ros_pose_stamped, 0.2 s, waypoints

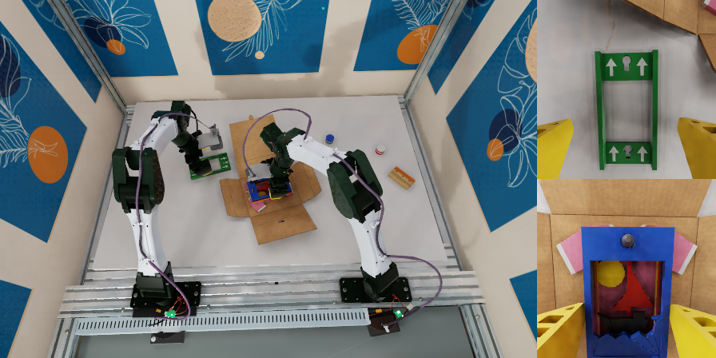R 341 -5 40, -7 32 -94, 97 26 1, 71. L 446 218 56, 10 -33 -94, -96 -27 -1, 92. Camera -170 -9 956, 50 1 -86, -2 -100 -2
right_pose: {position: {x: 0.3407, y: -0.0052, z: 0.0402}, orientation: {x: -0.599, y: -0.783, z: -0.108, w: 0.130}}
right_gripper: {position: 0.0713}
left_pose: {position: {x: 0.4458, y: 0.2178, z: 0.0557}, orientation: {x: 0.784, y: -0.595, z: 0.142, w: 0.104}}
left_gripper: {position: 0.0922}

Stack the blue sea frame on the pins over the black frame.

right_gripper: {position: 0.0875}
left_pose: {position: {x: 0.4458, y: 0.2178, z: 0.0557}, orientation: {x: 0.785, y: -0.594, z: 0.141, w: 0.104}}
left_gripper: {position: 0.0930}
